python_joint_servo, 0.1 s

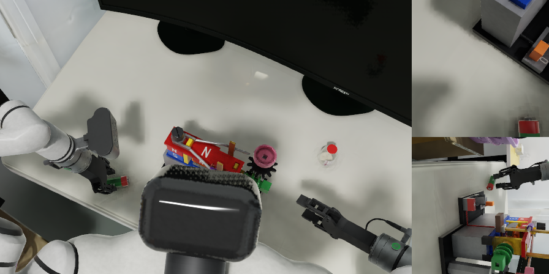R joints -31 107 -75 -94 -76 -88 -13, 209 -185 166, 49 78 -38, 15 35 92, 53. L joints -20 -71 132 99 110 58 -144, 261 241 35, 7 -25 -97, -95 -30 1, 36. Camera -44 -20 981, 42 5 -91, 13 -99 0
right.servo_j([-0.543, 1.869, -1.314, -1.646, -1.323, -1.535, -0.222])
right.gripper.move(0.053)
left.servo_j([-0.358, -1.243, 2.296, 1.721, 1.911, 1.016, -2.505])
left.gripper.move(0.036)

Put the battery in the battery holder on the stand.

left.servo_j([-0.364, -1.266, 2.305, 1.704, 1.928, 1.010, -2.508])
left.gripper.move(0.035)
